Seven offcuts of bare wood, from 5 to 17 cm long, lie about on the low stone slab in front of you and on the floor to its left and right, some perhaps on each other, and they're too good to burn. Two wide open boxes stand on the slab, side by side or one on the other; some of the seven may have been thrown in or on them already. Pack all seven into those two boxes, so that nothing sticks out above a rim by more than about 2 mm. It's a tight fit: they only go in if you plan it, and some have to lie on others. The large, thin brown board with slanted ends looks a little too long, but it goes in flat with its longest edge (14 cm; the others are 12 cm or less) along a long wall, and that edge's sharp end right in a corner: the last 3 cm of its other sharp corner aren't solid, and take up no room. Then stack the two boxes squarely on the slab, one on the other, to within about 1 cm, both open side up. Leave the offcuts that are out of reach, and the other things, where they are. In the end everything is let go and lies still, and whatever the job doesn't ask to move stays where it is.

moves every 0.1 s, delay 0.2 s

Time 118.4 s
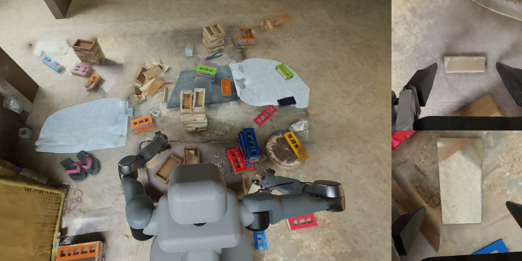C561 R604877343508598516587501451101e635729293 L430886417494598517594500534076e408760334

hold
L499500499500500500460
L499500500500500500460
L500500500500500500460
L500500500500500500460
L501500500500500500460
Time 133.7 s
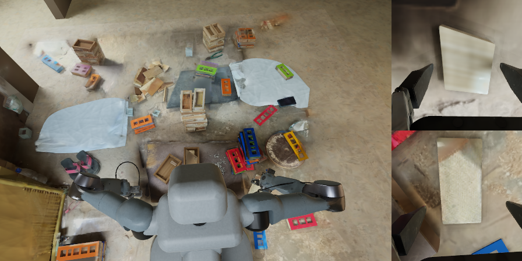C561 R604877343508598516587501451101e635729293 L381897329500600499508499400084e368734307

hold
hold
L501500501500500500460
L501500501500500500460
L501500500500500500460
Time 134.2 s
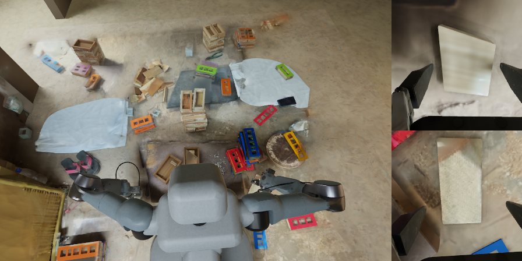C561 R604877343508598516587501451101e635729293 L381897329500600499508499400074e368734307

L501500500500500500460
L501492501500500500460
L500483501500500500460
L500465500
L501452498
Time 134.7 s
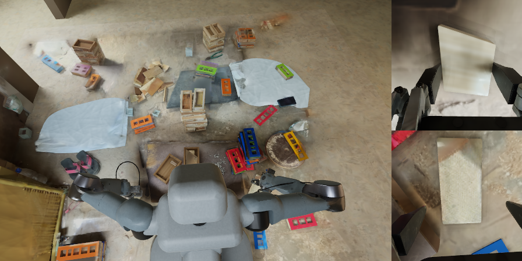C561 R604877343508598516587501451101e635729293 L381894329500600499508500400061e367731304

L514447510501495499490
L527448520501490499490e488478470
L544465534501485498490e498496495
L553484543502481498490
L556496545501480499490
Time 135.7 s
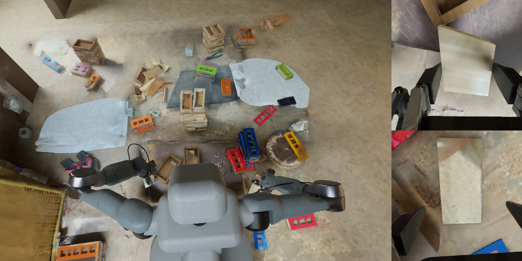C561 R604877343508598516587501451101e635729293 L417870357502600499559498419061e372728314

L538501542500482502490e541499547
L535503541501483502490
L523506528501487501490
L515509518501492500490
L503507506500496501490e514497512
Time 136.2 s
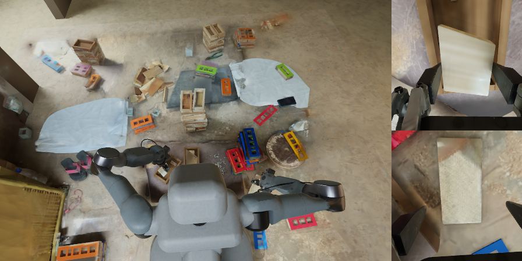C561 R604877343508598516587501451101e635729293 L438871377501600500581499441061e388729335

L501503502e510493510
L496500502
L497501501
L498500501
hold
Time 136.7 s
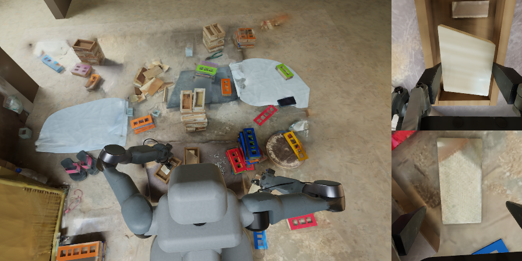C561 R604877343508598516587501451101e635729293 L439873378500600500583499444061e393730339

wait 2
L500506500
L500511501499500500490
L500516499e516501511
L498517500e518499513
L496516500
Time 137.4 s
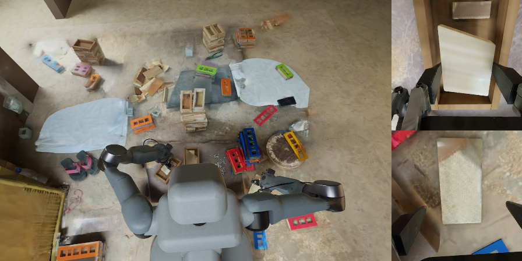C561 R604877343508598516587501451101e635729293 L440876378501600499583498444061e395732340

L496516501
L499513499
L499509499e515496510
L499505500e513493510
L497501502
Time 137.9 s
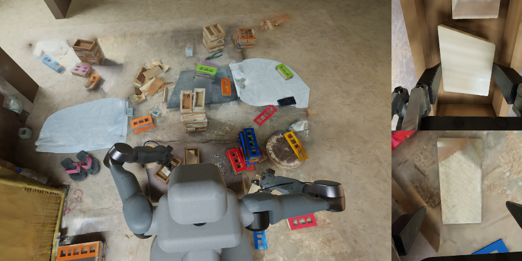C561 R604877343508598516587501451101e635729293 L440883378501600499583498445061e400733343

L497500501
hold
hold
L500500500500500500514
L500499499500500500507
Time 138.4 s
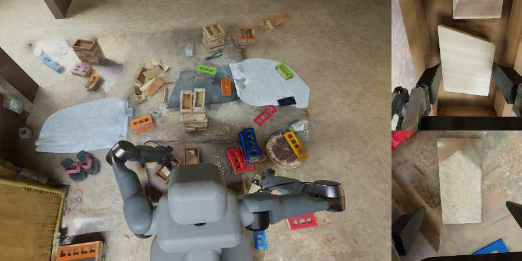C561 R604877343508598516587501451101e635729293 L439883379500600499583499444061e403731346

L500492499500500500505
L500485500e505479507
L497470506502500499500e499466505
L494459511504501498500
L486463522507500495500
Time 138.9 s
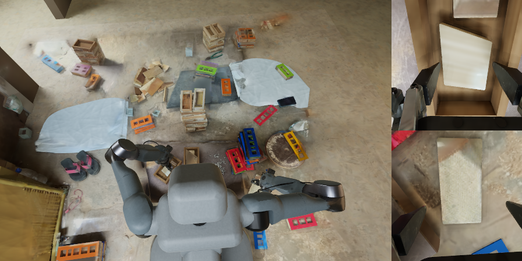C561 R604877343508598516587501451101e635729293 L439877379501600500583499444068e401726345

L482472531511500493500
L482484526509499495500
L487491517506500496500
L496496509503501498500
L495499504e502496502
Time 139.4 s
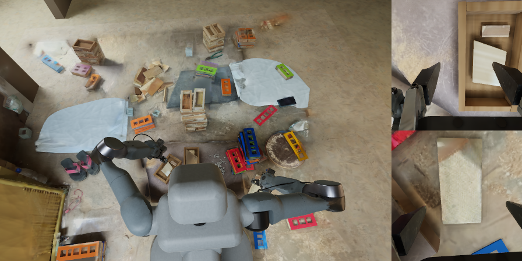C561 R604877343508598516587501451101e635729293 L432864391511598514583499444068e393715341

Le504497503
hold
hold
hold
hold
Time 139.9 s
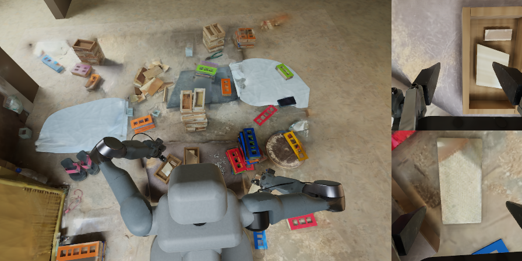C561 R604877343508598516587501451101e635729293 L431864392510598515583500444068e393715341

L497507496500500500464
L494514491500500500464
L492527486499500500474
L492534487499500500492
L495531492
L497523496
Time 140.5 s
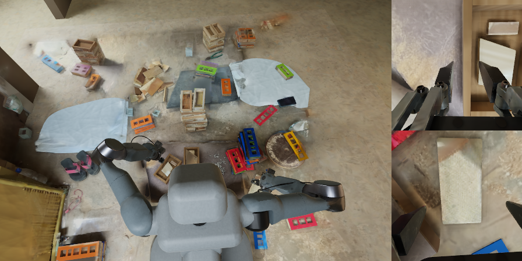C561 R604877343508598516587501451101e635729293 L429873389511598515583499444032e394719341

L499518500
L501517500e502518498
L501510501e500512498
L501504500
hold
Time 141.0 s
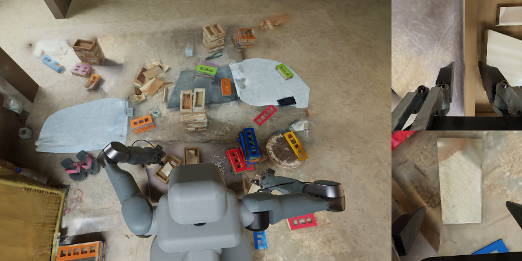C561 R604877343508598516587501451101e635729293 L428882388511598514583499444032e396727342

hold
hold
L500500500500500500469
L500500500500500500469
L500500500500500500480
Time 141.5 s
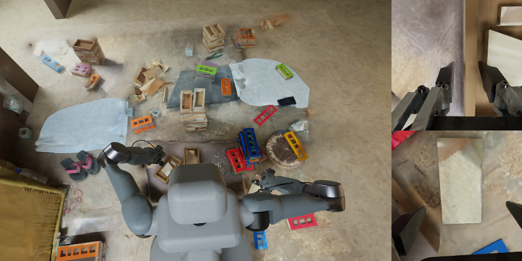C561 R604877343508598516587501451101e635729293 L428882388511598514583499444020e395728341

L500500500500500500489
L500500500500500500488
L500500500500500500488
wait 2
L500492500
L500484500
L505467502501498500490
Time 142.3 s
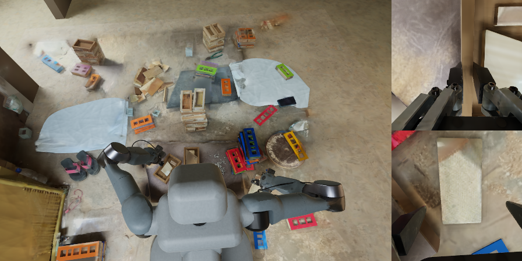C561 R604877343508598516587501451101e635729293 L428881387510598514583499444013e395726341

L511456502501496500490
L538465507500488499490
L560480511500480499490
L575493510500478498490e521525512
L571498510500477498490e524533511
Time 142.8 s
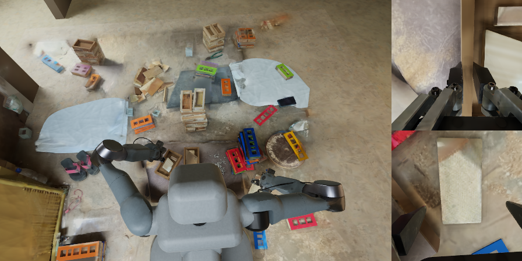C561 R604877343508598516587501451101e635729293 L439867391506598516592501461013e395721341

L564501510500478498490
L559501513501480498490
L540504509500486499490
L525506506500491500490
L508504505501495500490e506513499
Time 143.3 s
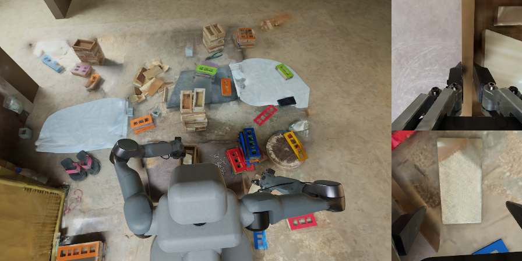C561 R604877343508598516587501451101e635729293 L469867395502599517600499496013e407732347

L504501502e499508497
hold
hold
L502499501
L502499501
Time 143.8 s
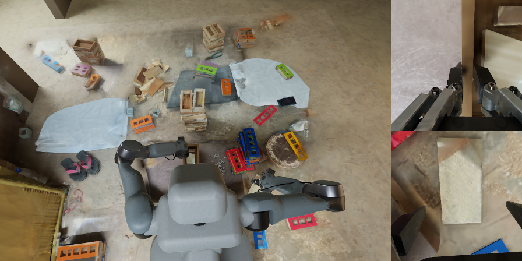C561 R604877343508598516587501451101e635729293 L471868396501598518600499501013e410736348

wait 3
L501503500
L501506501499500500490
L500505500
L499504501
L499504501
L499505500
L499504500
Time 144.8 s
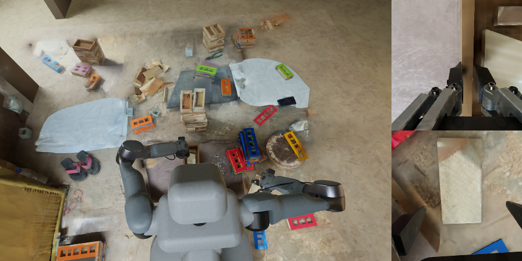C561 R604877343508598516587501451101e635729293 L471870396501599517600499501013e411737348

L499503500
hold
hold
hold
hold
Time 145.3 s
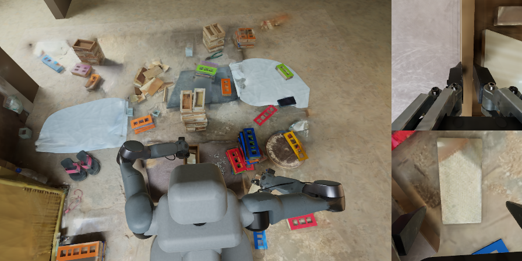C561 R604877343508598516587501451101e635729293 L471871396501599517600499501013e411738348

L499500500500500500514
R500499500 L499500500500500500514
R500507501498501501500 L499493500500500500512
R499514501495501502500 L499486500
R499527504492501504500 L500473500
R501537506490502505500 L501464499
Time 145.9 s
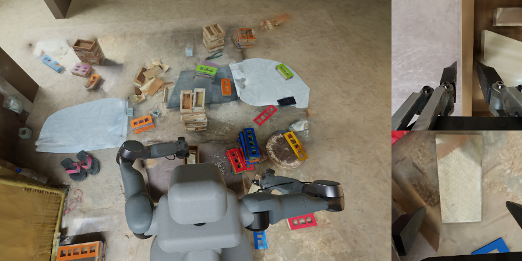C561 R603880342506599512587500451101e633732295 L471869397501598517600499501026e410736348

R504538507493502504500 L502468500e485491495
R507534507496501502500 L502477499e488498494
R507524502 L502491497
R505518498 L502497498
R503509497
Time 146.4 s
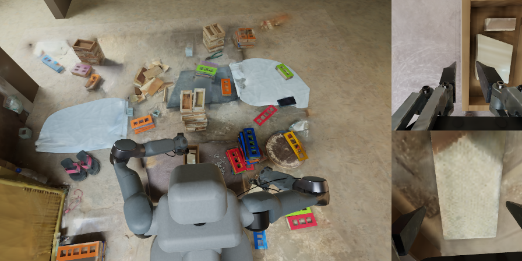C561 R602896345500600501586501450101e629743302 L471857397501598518600499501026e405732346

R501504498
R501501499
hold
hold
hold
